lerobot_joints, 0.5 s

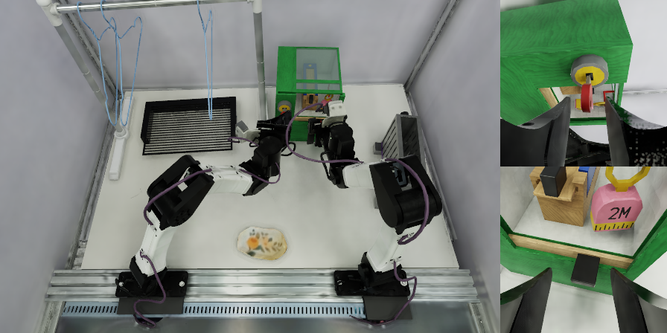R joints 16 101 41 49 7 0, 470 -199 124, 97 14 -19, 15 -99 0, 61. L joints -50 123 72 49 -46 -84, 448 -83 191, 100 -9 -3, 2 -11 99, 38. Camera -174 -13 980, 50 4 -87, 0 -100 -4
{"right_j1.pos": 15.5, "right_j2.pos": 101.0, "right_j3.pos": 41.4, "right_j4.pos": 48.9, "right_j5.pos": 7.0, "right_j6.pos": 0.5, "right_grip.pos": 70, "left_j1.pos": -50.1, "left_j2.pos": 122.6, "left_j3.pos": 72.1, "left_j4.pos": 48.7, "left_j5.pos": -46.1, "left_j6.pos": -84.2, "left_grip.pos": 43}

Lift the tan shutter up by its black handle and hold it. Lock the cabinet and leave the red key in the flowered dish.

{"right_j1.pos": 15.5, "right_j2.pos": 101.0, "right_j3.pos": 41.4, "right_j4.pos": 48.9, "right_j5.pos": 7.0, "right_j6.pos": 0.5, "right_grip.pos": 70, "left_j1.pos": -49.8, "left_j2.pos": 122.6, "left_j3.pos": 71.9, "left_j4.pos": 49.0, "left_j5.pos": -46.0, "left_j6.pos": -84.3, "left_grip.pos": 43}
